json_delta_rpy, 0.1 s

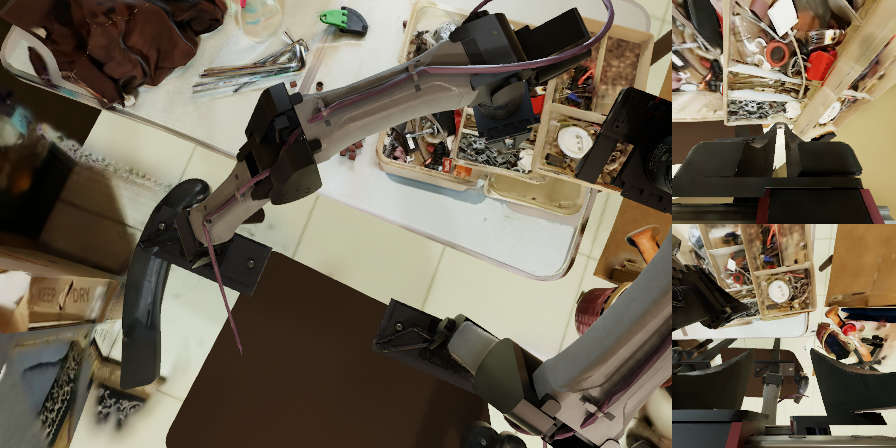R 268 -277 316, 48 -1 -88, 0 -100 1, 87. L 324 -173 172, 21 -34 -92, 48 -78 40, 11. Camera 9 -19 853, 14 6 -99, 39 -92 0

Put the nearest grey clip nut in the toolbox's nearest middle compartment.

{"left": {"position": {"x": 0.5, "y": 0.1, "z": -4.7}, "rotation": {"roll": 0.3, "pitch": 0.0, "yaw": 0.0}, "grip": 0.07}}
